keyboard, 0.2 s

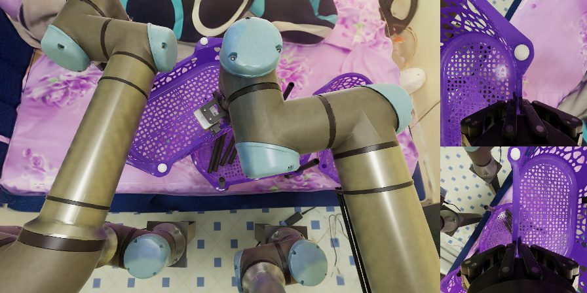R 16 532 213, -7 99 9, -56 -12 82, 5. L -228 599 366, 7 99 -11, -56 13 82, 5. Camera 933, -1 96 26, 100 1 0

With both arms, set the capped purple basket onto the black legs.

R> d9 f1 s5 e1 x5 L> d12 e1 x5
